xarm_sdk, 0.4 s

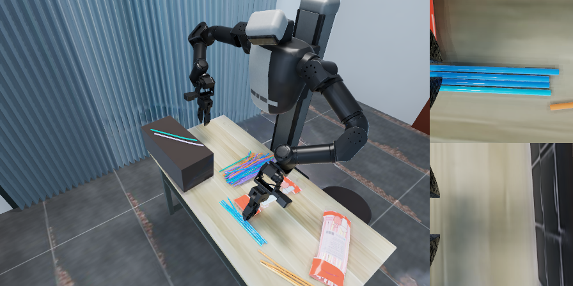R 269 -266 127, 12 0 -99, 1 -100 0, 39. L 420 332 20, 45 3 -89, 89 6 45, 13. Camera 892 769 997, -43 -63 -65, -83 56 0
right.set_servo_cartesian([269.4, -266.2, 127.1, -179.8, -6.9, 0.5])
right.set_gripper_position(362)
left.set_servo_cartesian([420.5, 332.3, 19.6, 153.0, -0.1, 94.0])
left.set_gripper_position(123)

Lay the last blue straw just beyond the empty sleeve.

right.set_servo_cartesian([269.5, -266.4, 127.1, -179.8, -6.9, 0.4])
right.set_gripper_position(372)
left.set_servo_cartesian([416.9, 331.9, 26.6, 153.0, -0.1, 93.9])
left.set_gripper_position(127)
